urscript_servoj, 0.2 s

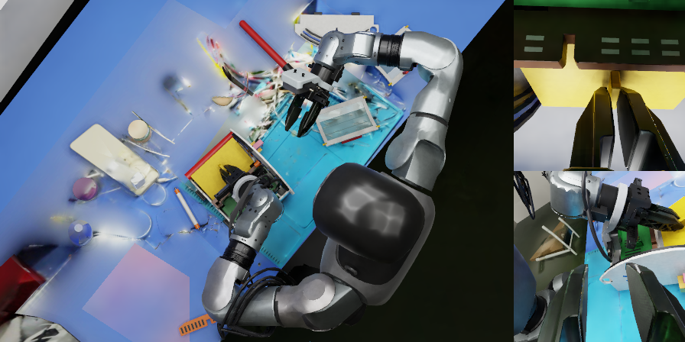R joints -44 -85 42 -6 78 17 72, 214 -111 189, -8 94 -32, 86 -10 -51, 26. L joints -68 44 -80 -22 80 -6 -69, 301 19 74, 71 -16 -69, 23 97 0, 6. Camera 130 154 1206, 10 -15 -98, -84 -55 0
servoj([-0.7763, -1.4804, 0.7358, -0.1002, 1.3673, 0.2894, 1.2624]) # right
rq_move(175) # right
servoj([-1.1898, 0.7739, -1.3905, -0.3807, 1.4015, -0.0994, -1.2092]) # left
rq_move(237) # left

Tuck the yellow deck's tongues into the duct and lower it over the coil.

servoj([-1.1985, 0.7678, -1.3888, -0.3755, 1.3644, -0.1112, -1.2154]) # left
rq_move(255) # left
